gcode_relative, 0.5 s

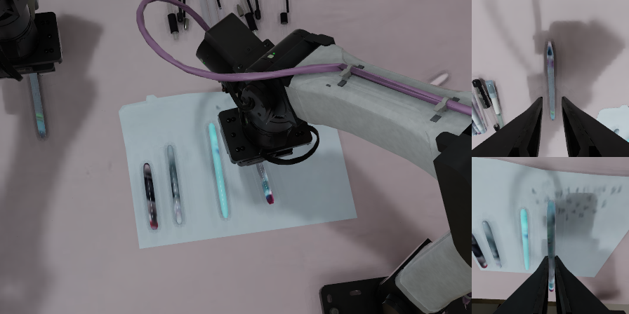R 222 -154 54, -2 -2 -100, 15 -99 2, 7. L 368 133 43, 1 0 -100, 6 -100 0, 27. Camera -1 2 851, 26 -15 -95, -14 -98 12

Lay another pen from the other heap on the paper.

T1 G91 G1 X-1.5 Y3.4 Z-16.8 A-0.2 B0.0 C-3.2 S0.0
T2 G91 G1 X0.0 Y0.3 Z-5.0 A0.2 B-0.1 C0.6 S26.9
